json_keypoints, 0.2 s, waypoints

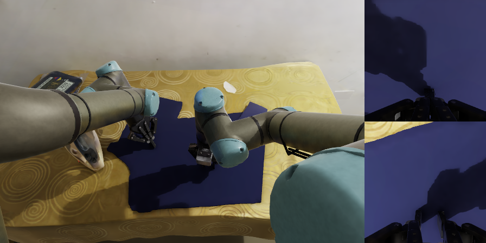R 448 -10 21, 0 0 -100, 22 98 0, 27. L 533 197 19, -33 -37 -87, 74 -67 1, 0. Camera 15 10 775, 63 8 -77, 4 -100 -7
{"right": {"points": [448.4, -9.2, 140.7, 442.9, -32.6, 20.7, 453.2, 13.6, 20.6]}, "left": {"points": [572.2, 241.2, 123.4, 540.1, 189.8, 19.3, 525.1, 203.4, 19.2]}}

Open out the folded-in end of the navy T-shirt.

{"right": {"points": [448.0, -9.7, 144.2, 445.6, -19.8, 24.2, 450.0, -0.3, 24.2]}, "left": {"points": [572.3, 241.2, 123.4, 540.2, 189.8, 19.4, 525.2, 203.3, 19.3]}}
